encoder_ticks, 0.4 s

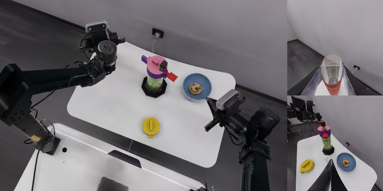R joints -9 76 42 -7 -60 -39, 338 -214 240, 51 79 -34, 84 -54 -1, 0. L joints -24 100 54 31 -59 -13, 463 254 248, 81 56 -19, 57 -82 -1, 50. Camera 75 -68 912, 28 10 -95, 34 -94 0
1950,2915,2529,1968,1363,1604,0,1772,3184,2668,2400,1380,1894,50

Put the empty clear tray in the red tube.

1951,2912,2529,1971,1361,1605,0,1773,3236,2640,2489,1382,1894,9
